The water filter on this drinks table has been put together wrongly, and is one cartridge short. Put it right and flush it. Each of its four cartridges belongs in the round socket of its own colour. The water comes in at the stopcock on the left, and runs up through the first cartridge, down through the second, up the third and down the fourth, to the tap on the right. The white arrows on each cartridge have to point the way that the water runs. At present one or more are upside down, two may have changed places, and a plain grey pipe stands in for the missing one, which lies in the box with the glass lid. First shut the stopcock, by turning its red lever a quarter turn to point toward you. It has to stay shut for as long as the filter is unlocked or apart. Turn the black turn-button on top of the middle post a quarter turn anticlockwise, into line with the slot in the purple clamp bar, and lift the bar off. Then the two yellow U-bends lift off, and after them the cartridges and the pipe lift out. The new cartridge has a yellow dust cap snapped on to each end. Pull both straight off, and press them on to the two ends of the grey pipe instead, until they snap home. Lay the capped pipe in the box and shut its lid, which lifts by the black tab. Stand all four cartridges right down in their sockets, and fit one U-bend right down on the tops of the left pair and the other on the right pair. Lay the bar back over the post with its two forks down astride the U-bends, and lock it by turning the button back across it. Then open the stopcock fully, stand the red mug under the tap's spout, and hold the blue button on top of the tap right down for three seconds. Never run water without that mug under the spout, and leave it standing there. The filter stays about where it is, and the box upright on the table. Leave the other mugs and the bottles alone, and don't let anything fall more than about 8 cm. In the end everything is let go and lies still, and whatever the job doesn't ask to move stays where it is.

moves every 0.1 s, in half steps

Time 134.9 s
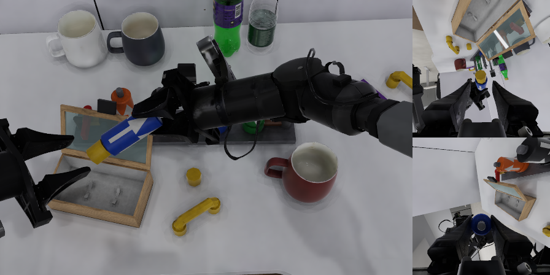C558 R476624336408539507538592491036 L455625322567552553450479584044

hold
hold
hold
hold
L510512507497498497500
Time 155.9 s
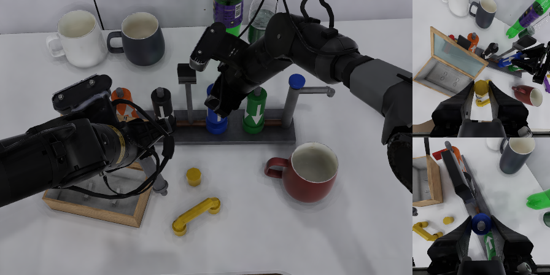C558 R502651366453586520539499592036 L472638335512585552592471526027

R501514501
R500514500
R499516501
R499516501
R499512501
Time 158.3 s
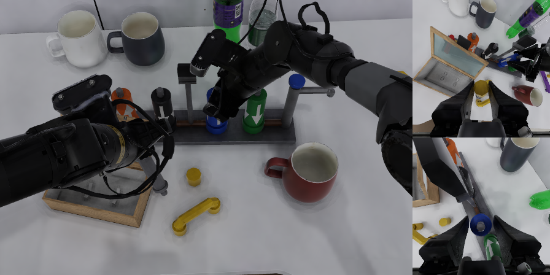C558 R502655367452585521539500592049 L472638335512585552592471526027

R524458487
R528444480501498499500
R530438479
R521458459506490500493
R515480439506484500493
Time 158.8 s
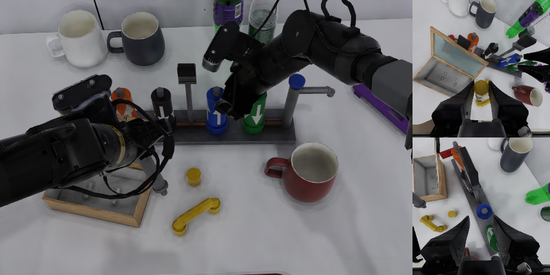C558 R507647361452586519536500593045 L472638335512585552592471526027

R498508428506476503500
R484522431507474504500
R477524444507478504500
R470532451506478506500
R464540456506478506500
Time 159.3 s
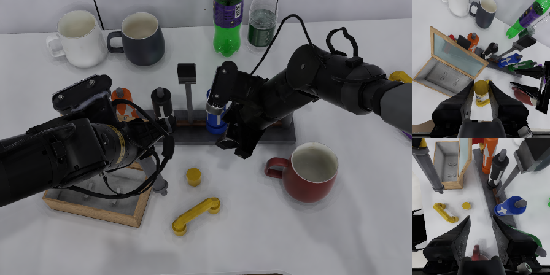C558 R505653347447584511521500598043 L472638335512585552592471526027

R463544461506478506500
R472532475504486504500
R476534479501488501500
R479532482501490501500
R480534480501488501500
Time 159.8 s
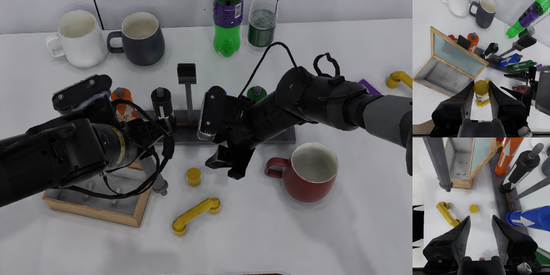C558 R500660342444583506510500599043 L472638335512585552592471526027

R482532482501490501500
R486524486501492501500
R487520487
R489518489500496500500
R489518489500494500500
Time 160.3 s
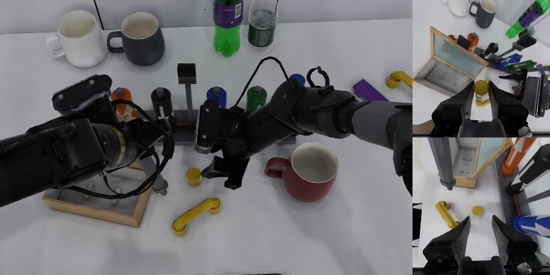C558 R498664340443582505506499600043 L472638335512585552592471526027

R489520489
R489520489500494500500
R490518490
R493512493
R496508496
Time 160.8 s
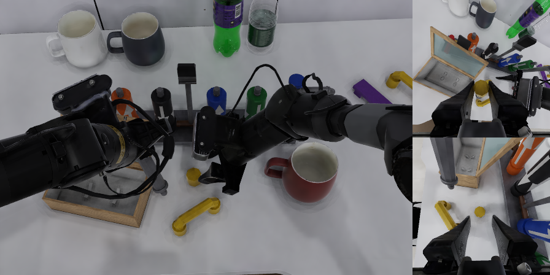C558 R497667339443582503504499600043 L472638335512585552592471526027

R497504497
R497504497
R497504497
R497504497
R497504497
R499502499
R499502499
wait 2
R493514499
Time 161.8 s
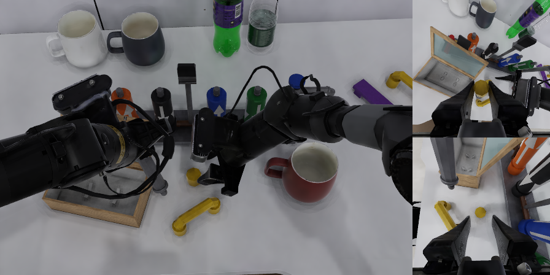C558 R496668338443582503503499600043 L472638335512585552592471526027

R484526499
R479532499
R476530501
R475524506
R475522509
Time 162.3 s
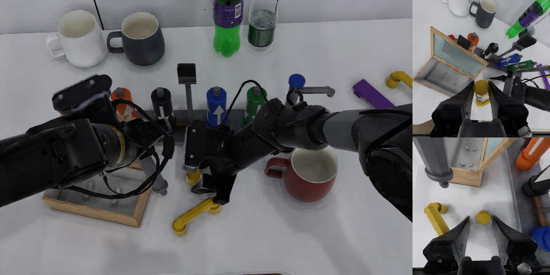C558 R493675337444583502503500600043 L472638335512585552592471526027

R482510510
R489502509
R494494509
R494492509
R494492509
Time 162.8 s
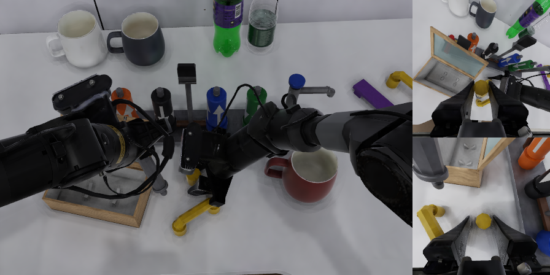C558 R491676337444583502504500600043 L472638335512585552592471526027

R494492509
R497494506501500501470
R499498501500500500470
R499498501499500501484
R500498500499500501486
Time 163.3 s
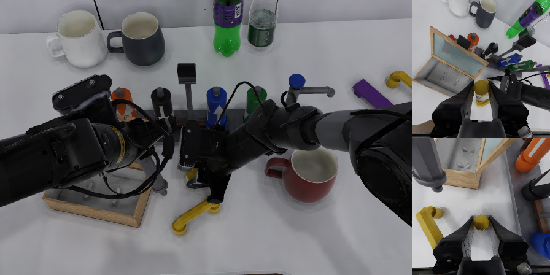C558 R491676338443582503504499600027 L472638335512585552592471526027

R500500500500500500486
R501500499497500500486
R501488499
R501476499
R501466499
R500454500
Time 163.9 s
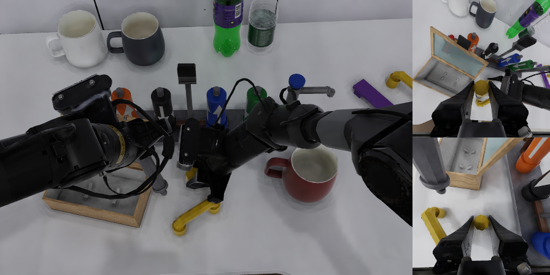C558 R491674338443582501503501600027 L472638335512585552592471526027

R500444500
R500442500
R501458501
R501474501
R501484501
